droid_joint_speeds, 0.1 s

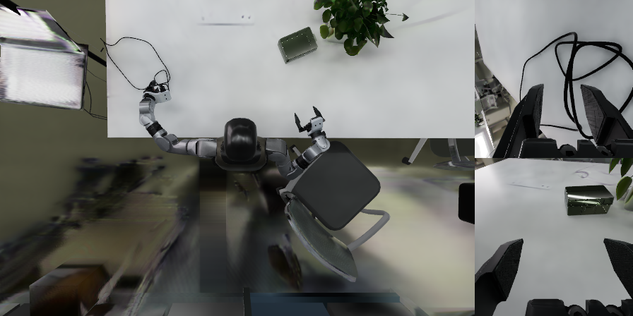R joints 23 -20 -69 -36 30 42 73, 164 -285 166, 89 35 -29, 35 -94 -3, 82. L joints -12 66 19 39 27 -37 -45, 301 399 86, 73 -3 -68, -68 -9 -73, 37. Camera -4 17 1333, -3 0 -100, 0 -100 0

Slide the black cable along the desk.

[0.00, 0.00, 0.00, 0.00, 0.00, 0.00, 0.00, 0.00, -0.11, -0.02, -0.10, 0.06, 0.13, 0.01, 0.08, 0.60]
